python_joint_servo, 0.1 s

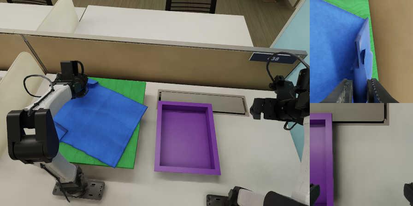R joints -13 77 98 -84 -7 -13, 275 -352 315, 46 1 -89, 2 -100 0, 81. L joints 10 95 65 -15 -4 -74, 444 402 149, 67 19 -71, 74 -15 66, 12. Camera -92 12 858, 55 3 -84, 10 -99 3
right.servo_j([-0.229, 1.345, 1.703, -1.459, -0.114, -0.219])
right.gripper.move(0.081)
left.servo_j([0.171, 1.657, 1.134, -0.268, -0.077, -1.293])
left.gripper.move(0.012)

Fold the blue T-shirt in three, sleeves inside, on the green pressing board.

left.servo_j([0.172, 1.656, 1.153, -0.237, -0.075, -1.294])
left.gripper.move(0.000)
